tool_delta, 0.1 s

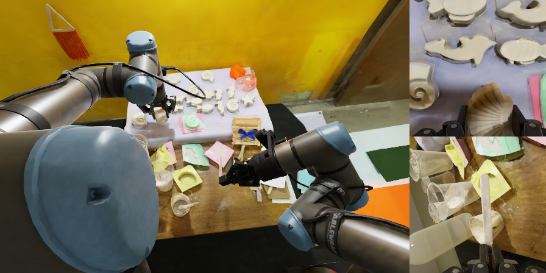R 56 572 198, -75 66 -7, 66 73 -19, 8. L -170 636 481, 0 100 0, 99 0 11, 47. Camera 732, 0 85 52, 100 0 0

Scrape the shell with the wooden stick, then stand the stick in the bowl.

R500500513497503511500 L500500500500500500461
